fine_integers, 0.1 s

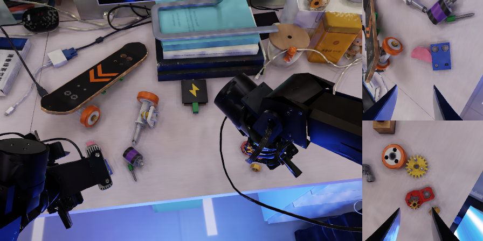R 303 -180 85, 30 -30 -91, -87 -47 -14, 38. L 284 209 100, 62 -9 -78, -78 -21 -59, 45. Camera 77 17 605, 49 -5 -87, -11 -99 0
30282,-17964,8501,25328,-15634,6416,3784,28404,20867,9990,-20552,17114,-8070,4473

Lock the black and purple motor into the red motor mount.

30545,-16849,8046,24268,-17047,4144,3674,28366,20866,9997,-14858,21003,-6253,4331
